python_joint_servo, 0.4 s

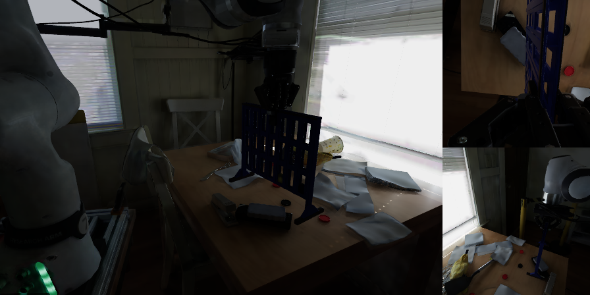R joints -4 -6 21 -126 1 121 83, 493 144 304, 1 -1 -100, 92 40 0, 17. Camera 249 -455 448, 16 93 -33, 99 -17 0
arm.servo_j([-0.077, -0.108, 0.361, -2.199, 0.012, 2.108, 1.448])
arm.gripper.move(0.017)

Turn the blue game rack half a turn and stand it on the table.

arm.servo_j([-0.077, -0.090, 0.362, -2.173, 0.013, 2.091, 1.447])
arm.gripper.move(0.000)
